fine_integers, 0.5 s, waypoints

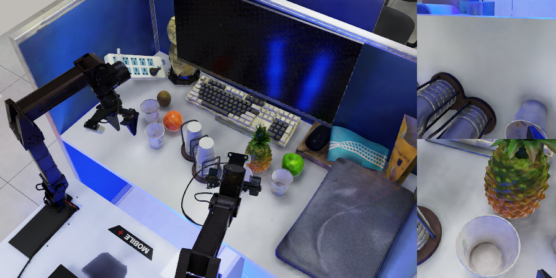R 336 -190 152, 76 29 -58, 35 -94 0, 87. L 244 167 232, -5 -40 -91, 6 91 -40, 82. Camera -294 -497 1241, 51 33 -79, 55 -84 0
33573,-19007,15190,-26128,-4677,-13463,8750,24448,16724,23188,-1058,-30345,6405,8205

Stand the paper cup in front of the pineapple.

29800,-19090,16790,-26351,-4645,-13325,8735,24472,16803,23202,-1076,-30373,6423,8246
